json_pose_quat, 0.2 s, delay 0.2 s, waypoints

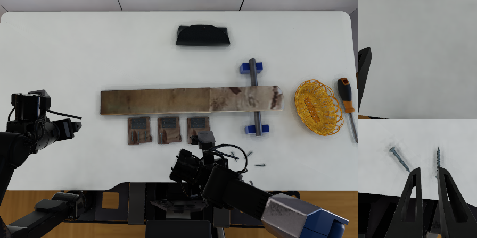R 135 -72 63, 21 3 -98, 13 -99 0, 15. L 221 328 121, 25 5 -97, 21 -98 0, 94. Camera 151 2 840, 14 1 -99, 3 -100 0
{"right": {"position": [0.135, -0.072, 0.063], "rotation": [0.006, -0.992, -0.067, -0.104], "gripper": 0.015}, "left": {"position": [0.221, 0.328, 0.121], "rotation": [0.013, -0.986, -0.103, -0.129], "gripper": 0.094}}

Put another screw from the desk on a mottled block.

{"right": {"position": [0.127, -0.084, 0.063], "rotation": [0.008, -0.992, -0.071, -0.106], "gripper": 0.016}, "left": {"rotation": [0.013, -0.986, -0.102, -0.129], "gripper": 0.095}}
